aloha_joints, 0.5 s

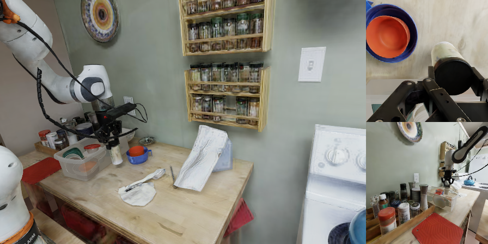R joints 4 -4 14 -143 0 141 -81, 443 135 131, 0 -1 -100, -99 -12 0, 49. Camera -72 -591 524, 78 52 -35, 52 -85 -8
[0.063, -0.065, 0.238, -2.504, 0.003, 2.457, -1.410, 0.56]

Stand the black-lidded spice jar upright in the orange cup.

[0.064, -0.085, 0.242, -2.496, 0.034, 2.426, -1.430, 0.10]
